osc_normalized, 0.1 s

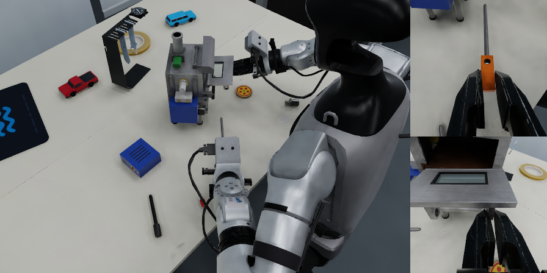R 320 -113 120, 77 52 -37, 59 -80 11, 6. L 173 83 59, 56 -62 -54, -74 -68 2, 14. Camera -78 437 711, 40 -46 -79, -75 -66 0

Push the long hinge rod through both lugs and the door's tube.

[0.000, 0.000, 0.000, 0.000, 0.000, 0.000, 1.00, -0.003, 0.057, 0.046, -0.001, 0.000, -0.009, 1.00]
